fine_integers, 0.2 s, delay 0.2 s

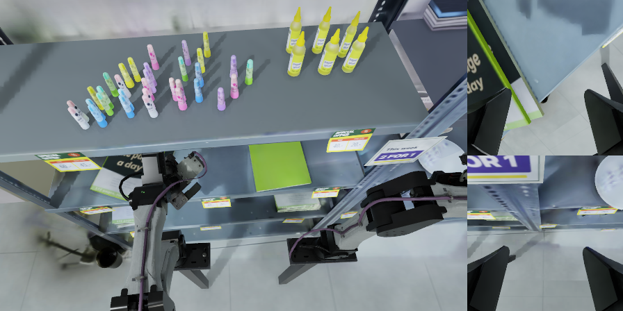R 109 -512 223, 83 -1 -56, 1 -100 3, 87. L 204 229 111, 58 -21 -79, -69 -64 -33, 86. Camera -171 49 931, 50 -1 -87, -5 -100 -1
10876,-51225,22338,27602,291,14592,8700,20376,22904,11058,-25993,12931,-9992,8601

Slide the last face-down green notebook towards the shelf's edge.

10886,-51208,22357,27600,282,14605,8700,19778,19324,10797,-24544,13055,-9188,8684
